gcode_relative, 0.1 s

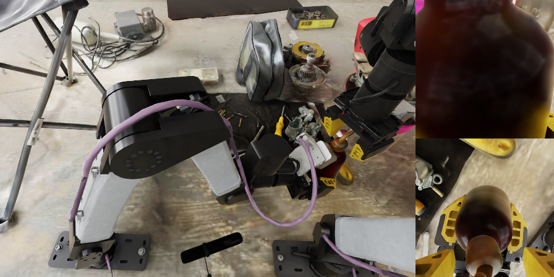R 182 -256 172, -1 -1 -100, -89 -45 2, 51. L 179 -252 70, 23 -95 -20, -97 -23 0, 62. Camera -94 -4 533, 60 3 -80, 4 -100 -1

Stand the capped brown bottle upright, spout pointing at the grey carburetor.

T1 G91 G1 X0.4 Y0.4 Z0.0 A0.0 B0.0 C0.0 S52.3
T2 G91 G1 X0.0 Y0.0 Z0.0 A0.0 B0.0 C0.0 S20.9
